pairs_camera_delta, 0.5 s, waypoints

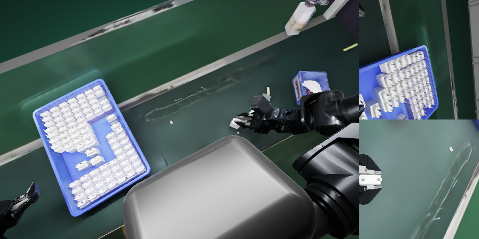R 241 5 799, -58 -1 81, 42 -86 29, 14. L -477 194 589, -14 -55 82, 98 -18 4, 107. Camera 841, 0 -31 -95

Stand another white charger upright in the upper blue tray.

R: position x=-109 y=+0 z=-57 rotation rx=+0.5 ry=-3.1 rz=-8.6 grip=-14 | L: position x=+0 y=+0 z=+0 rotation rx=+0.0 ry=+0.0 rz=+0.0
